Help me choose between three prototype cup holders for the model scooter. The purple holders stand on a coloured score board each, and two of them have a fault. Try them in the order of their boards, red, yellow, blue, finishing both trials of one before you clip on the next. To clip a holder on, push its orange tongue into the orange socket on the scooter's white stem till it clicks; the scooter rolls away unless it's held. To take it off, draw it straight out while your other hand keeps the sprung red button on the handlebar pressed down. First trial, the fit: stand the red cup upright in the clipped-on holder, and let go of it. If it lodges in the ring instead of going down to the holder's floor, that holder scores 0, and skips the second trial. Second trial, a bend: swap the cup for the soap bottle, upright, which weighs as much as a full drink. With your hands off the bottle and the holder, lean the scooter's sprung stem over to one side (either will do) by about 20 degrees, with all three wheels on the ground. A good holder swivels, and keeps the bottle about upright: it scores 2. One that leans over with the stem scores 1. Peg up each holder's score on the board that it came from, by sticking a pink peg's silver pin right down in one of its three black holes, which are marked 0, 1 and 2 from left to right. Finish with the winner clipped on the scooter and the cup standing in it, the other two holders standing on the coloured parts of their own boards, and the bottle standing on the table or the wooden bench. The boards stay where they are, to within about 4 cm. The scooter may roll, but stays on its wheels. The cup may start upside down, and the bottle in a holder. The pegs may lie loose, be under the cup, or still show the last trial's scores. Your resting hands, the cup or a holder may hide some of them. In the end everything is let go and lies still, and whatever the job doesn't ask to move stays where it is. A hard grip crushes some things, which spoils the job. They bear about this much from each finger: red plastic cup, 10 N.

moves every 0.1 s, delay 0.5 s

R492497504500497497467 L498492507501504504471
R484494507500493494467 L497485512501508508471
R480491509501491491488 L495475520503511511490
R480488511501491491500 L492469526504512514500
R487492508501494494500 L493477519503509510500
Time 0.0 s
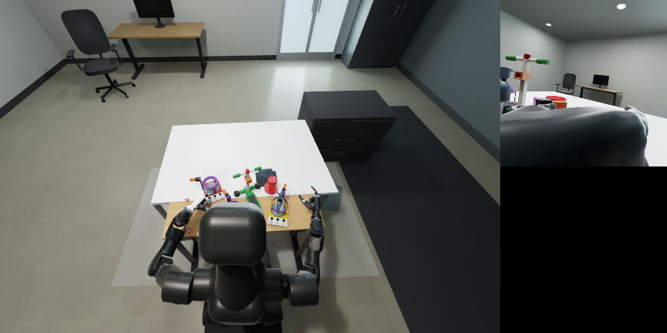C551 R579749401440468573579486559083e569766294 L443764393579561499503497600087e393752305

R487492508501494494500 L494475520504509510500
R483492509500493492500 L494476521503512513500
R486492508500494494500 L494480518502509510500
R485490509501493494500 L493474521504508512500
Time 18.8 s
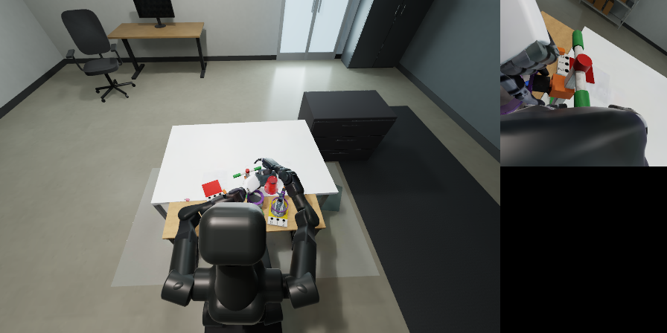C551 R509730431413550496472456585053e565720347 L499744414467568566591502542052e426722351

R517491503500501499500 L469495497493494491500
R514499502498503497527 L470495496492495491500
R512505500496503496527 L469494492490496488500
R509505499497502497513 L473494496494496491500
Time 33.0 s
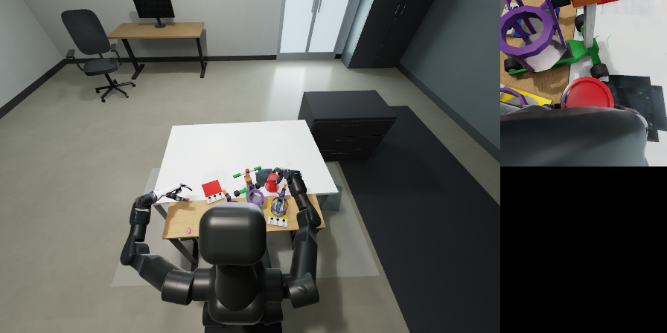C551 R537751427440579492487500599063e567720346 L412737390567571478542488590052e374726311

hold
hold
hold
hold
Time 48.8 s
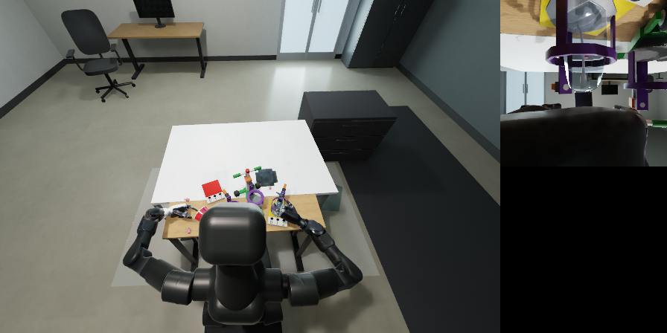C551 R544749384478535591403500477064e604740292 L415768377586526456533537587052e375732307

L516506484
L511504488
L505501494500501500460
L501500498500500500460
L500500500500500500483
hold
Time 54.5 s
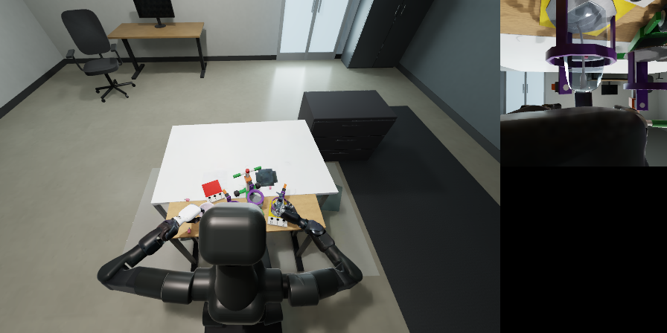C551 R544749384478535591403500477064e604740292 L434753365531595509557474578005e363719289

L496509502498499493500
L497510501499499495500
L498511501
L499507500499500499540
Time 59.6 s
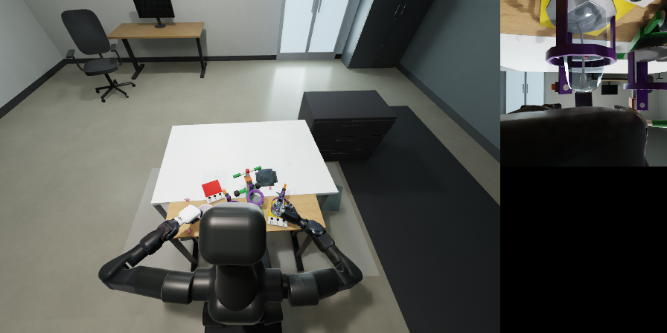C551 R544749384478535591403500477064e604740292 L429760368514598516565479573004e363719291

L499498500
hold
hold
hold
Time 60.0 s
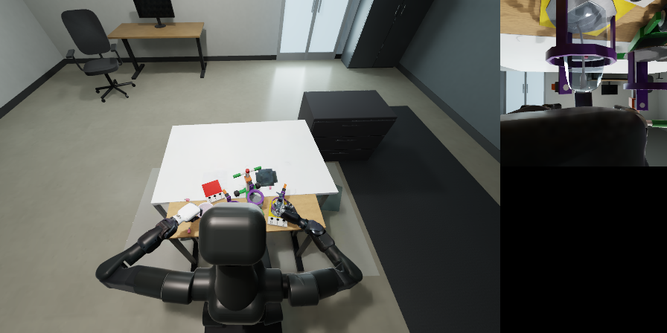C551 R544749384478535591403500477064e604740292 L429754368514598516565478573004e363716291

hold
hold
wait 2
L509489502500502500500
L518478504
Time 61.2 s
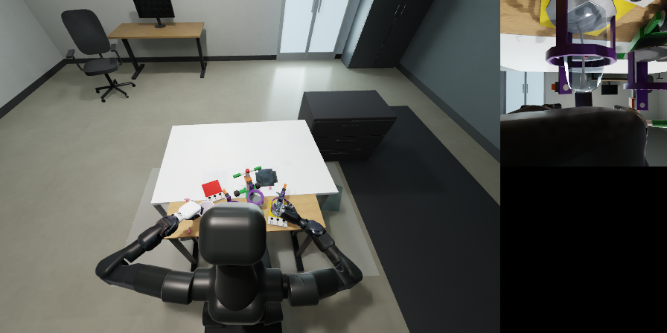C551 R544749384478535591403500477064e604740292 L435745369513598513567482572004e364714299

L548471518502508499500e535507553
L544481519502507498500
L539488519502506499500
L538495518501506500500
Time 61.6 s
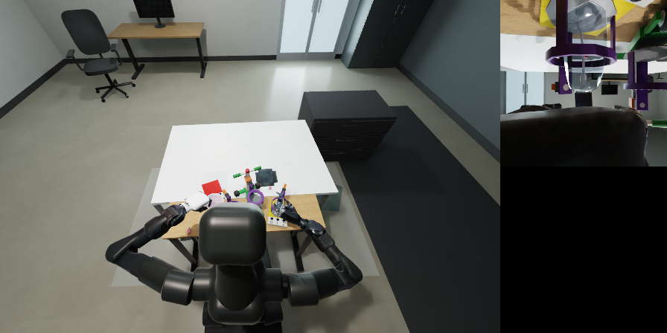C551 R544749384478535591403500477064e604740292 L448730372513598512572482567004e370713313

L538499518500506500500
L538501518500506500500e537511528
L538502518500506500500e538512526
L539502517500506499500
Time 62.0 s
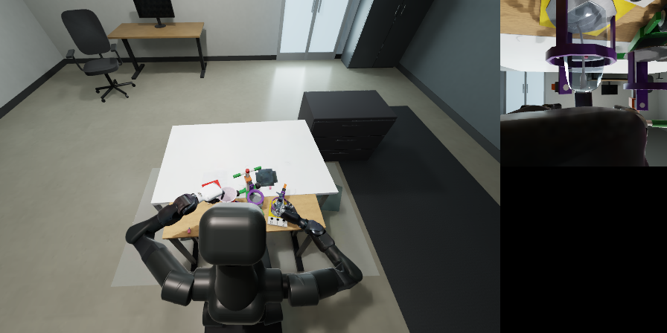C551 R544749384478535591403500477064e604740292 L465723378515598512578481560004e382714330

L535502516500505500500
L524502511500503500500
L520501509501503500500
L519501509501503500500
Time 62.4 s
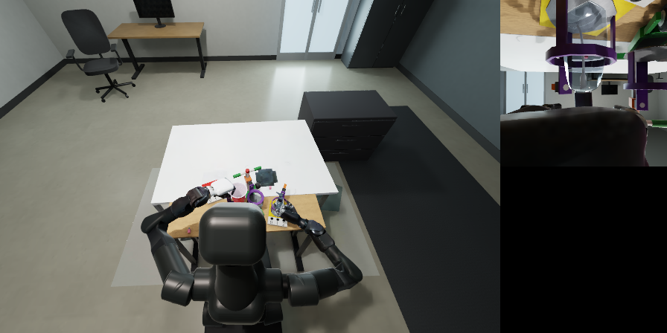C551 R544749384478535591403500477064e604740292 L480723385516598510582481554004e395716341

L518501509e520505509
L516500507501503500500e518505507
L514501506
L510502506
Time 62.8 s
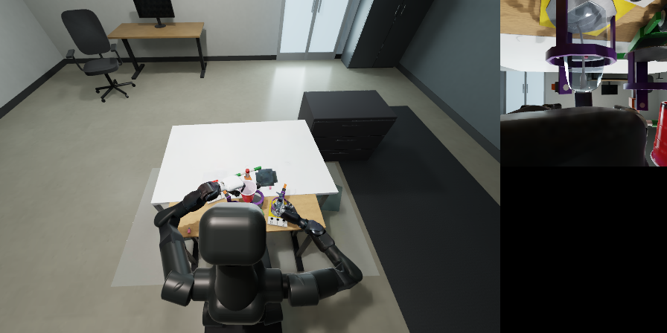C551 R544749384478535591403500477064e604740292 L488724388515598509585482550004e404717346

L509501505500501500500
L509501504
L509501504500502500500
L509501503
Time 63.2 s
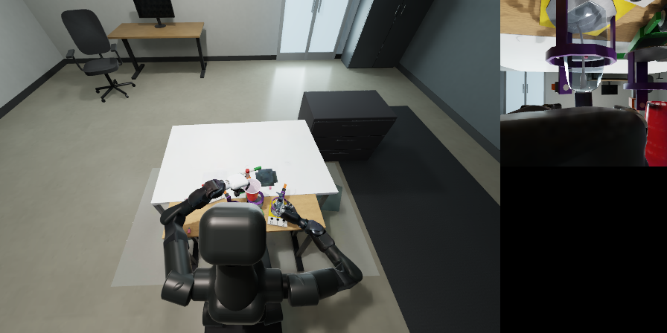C551 R544749384478535591403500477064e604740292 L493724391516598509586482548004e409718348

L506501502
L504500501
L502500501
L502500501
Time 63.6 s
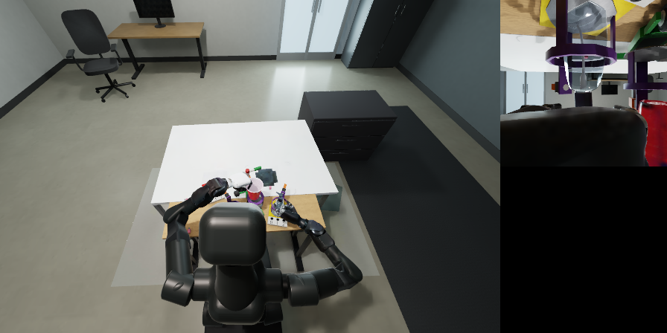C551 R544749384478535591403500477064e604740292 L496725392516598508587483547004e412717349

L502501501
L502501501
hold
hold
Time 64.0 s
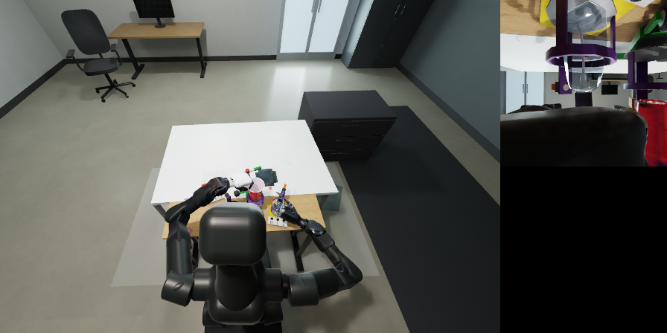C551 R544749384478535591403500477064e604740292 L497725393516598508587483547004e413717350

hold
hold
L500508501
L501515501
L500521500
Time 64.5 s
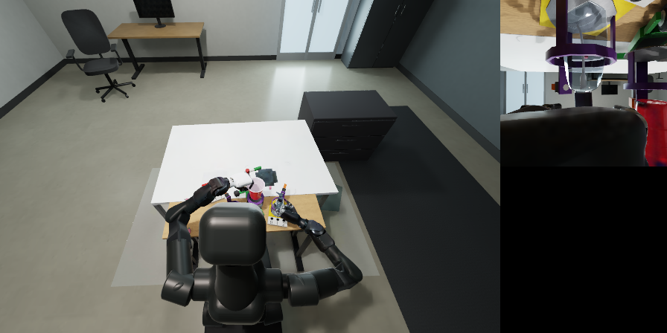C551 R544749384478535591403500477064e604740292 L498725393516598508587482546004e414718349

L500522499
L500523498500500500500
L500523497501499500500
L499521496
L500516496
L500508498499500500540
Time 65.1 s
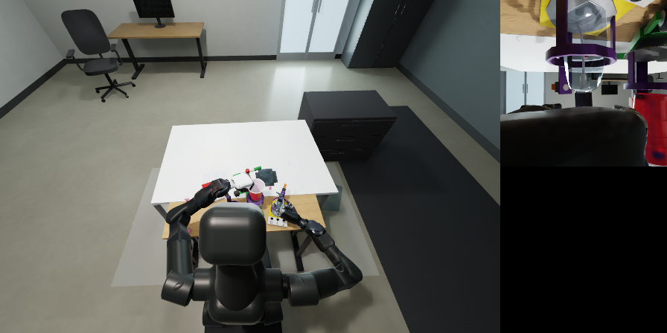C551 R544749384478535591403500477064e604740292 L498731394516598509587481546004e413722348

L501503498499500500540
L500500499500500500529
L500500499500500500513
L500500500500500500507
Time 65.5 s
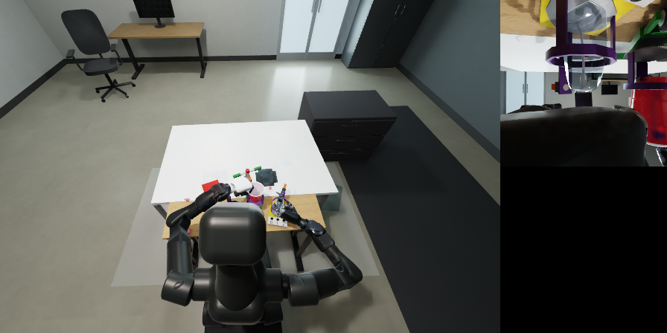C551 R544749384478535591403500477064e604740292 L498738393515598510586482547004e413725346

hold
hold
hold
L499490500
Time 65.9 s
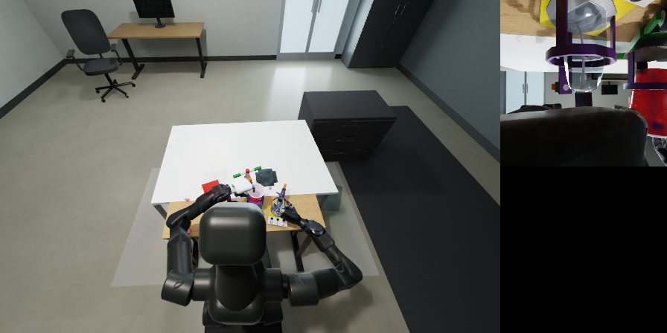C551 R544749384478535591403500477064e604740292 L498739393516598510586482547043e413726346

L499480500
L499474501
L499473501
L498483501
L499492501
L499498500
hold
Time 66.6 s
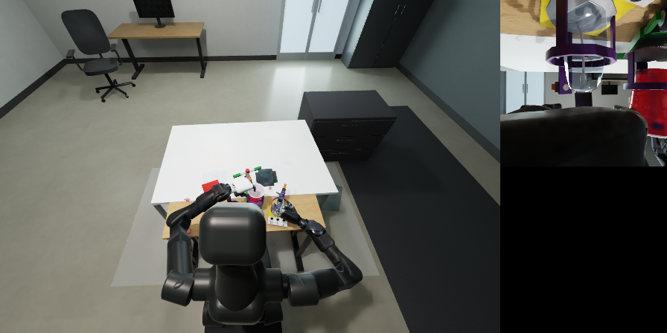C551 R544749384478535591403500477064e604740292 L498733393516598510587481546044e413723347

hold
L500510500499500499500
L502520501500501497500
L503523500
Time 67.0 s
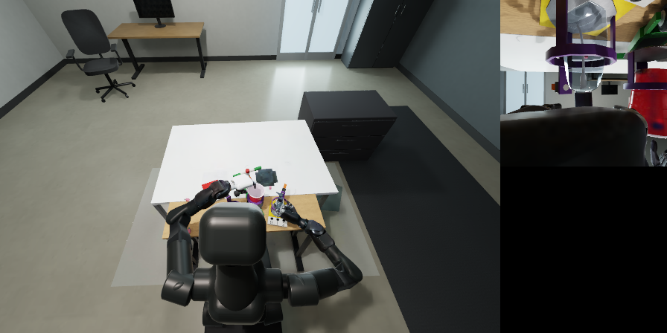C551 R544749384478535591403500477064e604740292 L498729393516598511587480546044e414721348

L500523500
L501518499
L501516500
L501511500500500500460
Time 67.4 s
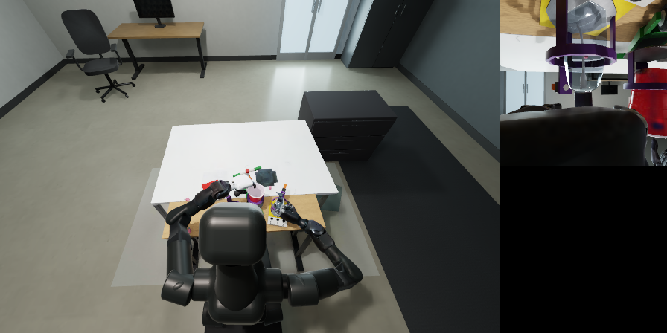C551 R544749384478535591403500477064e604740292 L498733393518598511586479546044e413723347

L501505500499500500460
L501501500500500500482
hold
hold
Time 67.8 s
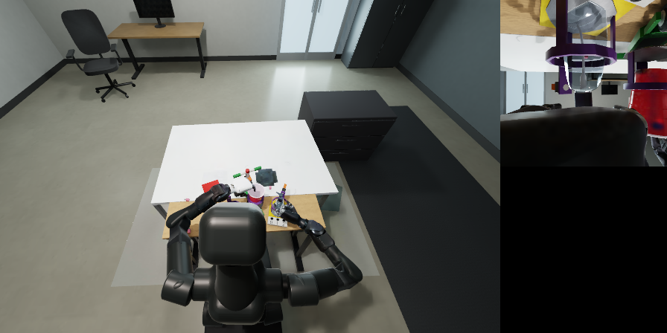C551 R544749384478535591403500477064e604740292 L498739393518598510586479546035e413727345

hold
hold
L500491500
L499481500
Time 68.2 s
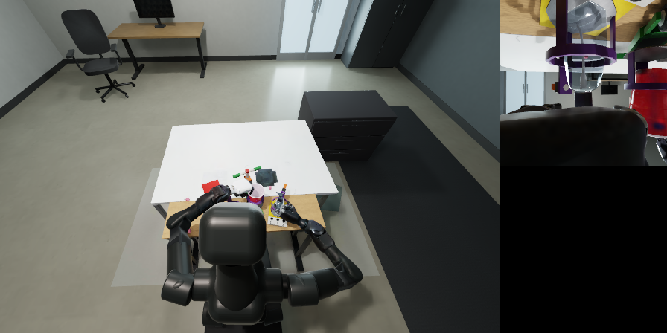C551 R544749384478535591403500477064e604740292 L498740393518598510586479546005e413727345

L498470501
L499463501
L499465502
L499468501
L499481501
L499491501
L498498500
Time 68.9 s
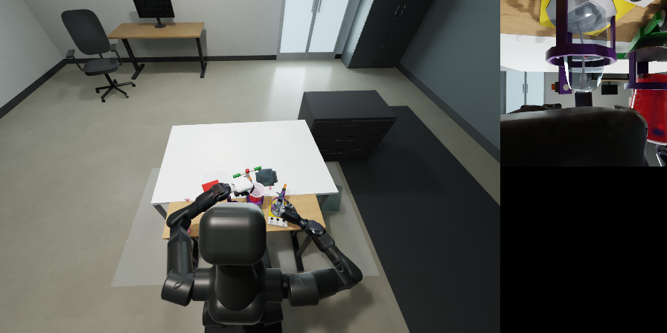C551 R544749384478535591403500477064e604740292 L499730393518598509586479546005e414723347

hold
hold
hold
hold
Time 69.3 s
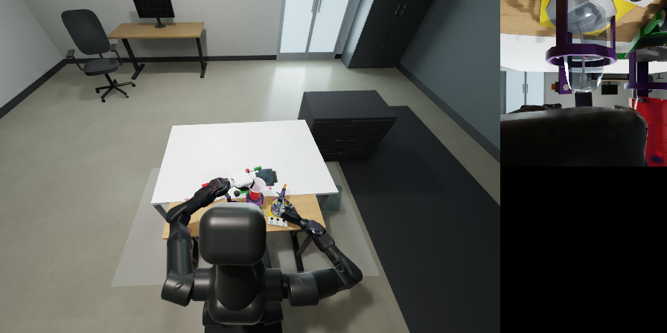C551 R544749384478535591403500477064e604740292 L499723393519598511586478545005e414718349

hold
hold
hold
L487499493
L474498485500500499500
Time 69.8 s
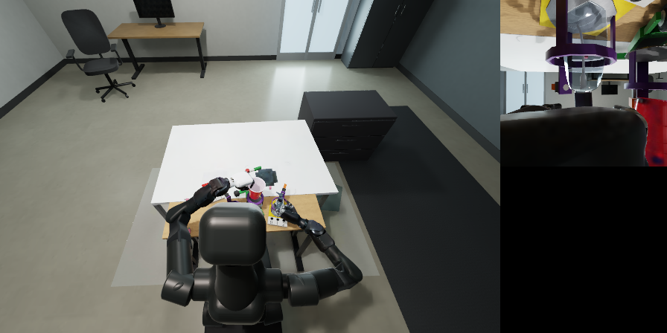C551 R544749384478535591403500477064e604740292 L498723392518598510587479545005e411718348

L477499490
L475501490
L472500484500498499500
L466499481
L473500488
L474501488
L470501485501499499500
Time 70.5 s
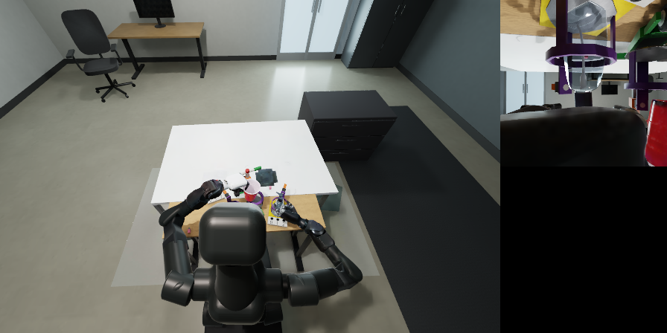C551 R544749384478535591403500477064e604740292 L491723389519598510586478545005e405719345

L465501482
L473502488
L474504490500497499500
L470506489501496499500
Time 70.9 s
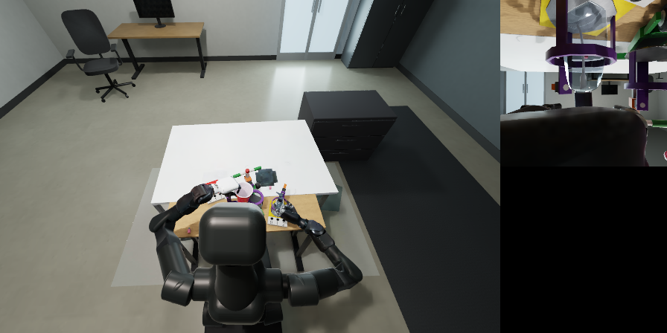C551 R544749384478535591403500477064e604740292 L480722383520597511585477547005e395720339

L464509487501495499500
L473508491500496499500
L473513494500494499500
L470516495500493499500
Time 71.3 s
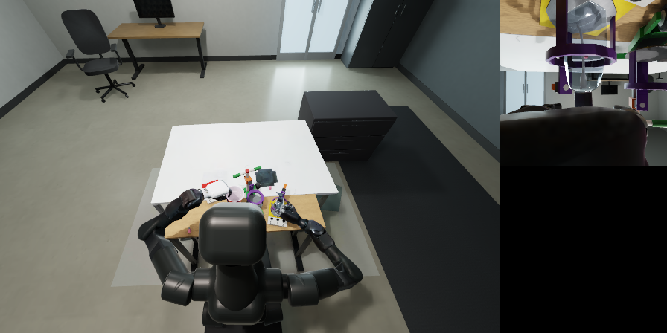C551 R544749384478535591403500477064e604740292 L469723378521597511584476548005e385720330

L465520494500492500500
L475515497500494500500
L477517498500493500500
L473519500501491499500
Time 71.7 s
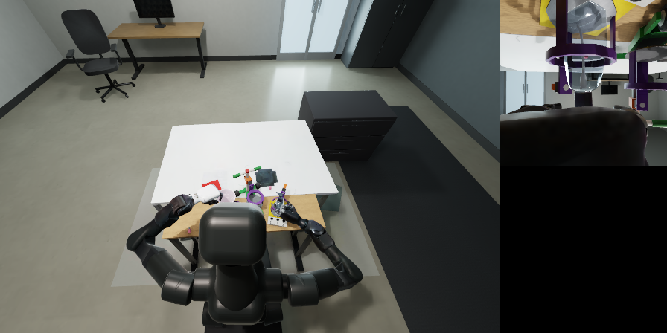C551 R544749384478535591403500477064e604740292 L456726374522597513580474554005e376721318

L468524500500490499500
L477519499499493500500
L477520500499492500500
L473520502501491499500
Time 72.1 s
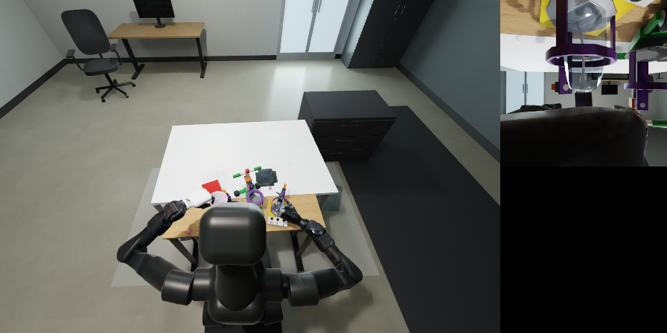C551 R544749384478535591403500477064e604740292 L447731374521596516575474561004e371723309

L467525501500489499500
L476520499499493499500
L477520499499493499500
L473520501501491499500
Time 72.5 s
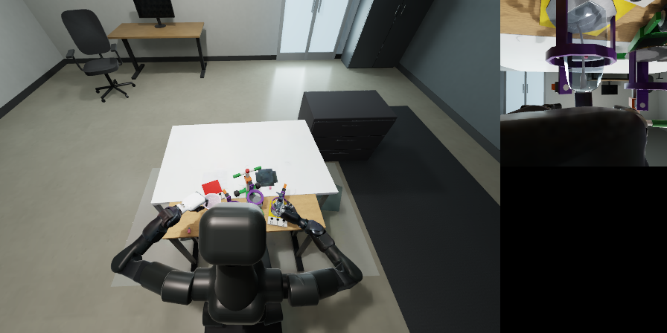C551 R544749384478535591403500477064e604740292 L438738374520596518568473568004e368725299

L469523501500490500500
L478528499499493500500
L487530499500496500500e508517488
L496520499e507514493
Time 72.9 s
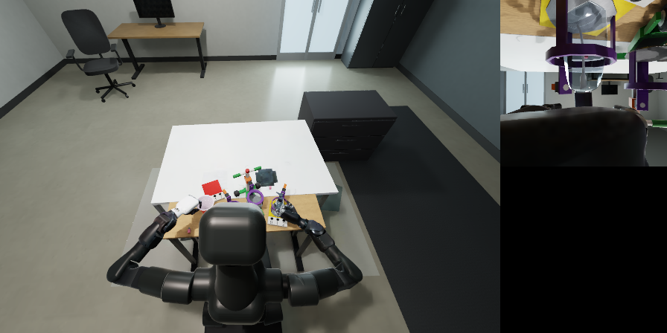C551 R544749384478535591403500477064e604740292 L428745375520596521559471575004e367727291

L500514499
L500510500
L500508501500500499540
L501505500500500499540
